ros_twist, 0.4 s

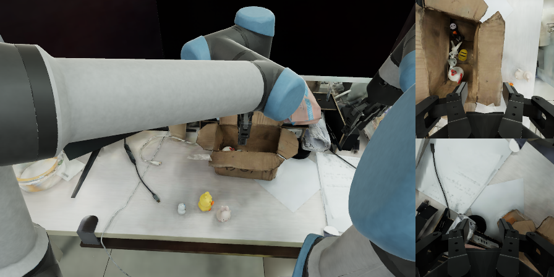R 410 -347 251, 14 14 -98, -44 90 7, 44. L 428 -64 226, 0 0 -100, -99 12 0, 50. Camera -109 49 720, 72 -3 -69, -4 -100 0

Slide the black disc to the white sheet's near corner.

right_twist: {linear: {x: 0.001, y: 0.000, z: 0.000}, angular: {x: 0.00, y: 0.00, z: -0.01}}
right_gripper: {position: 0.043}
left_twist: {linear: {x: 0.001, y: -0.003, z: -0.002}, angular: {x: -0.01, y: 0.00, z: -0.03}}
left_gripper: {position: 0.050}
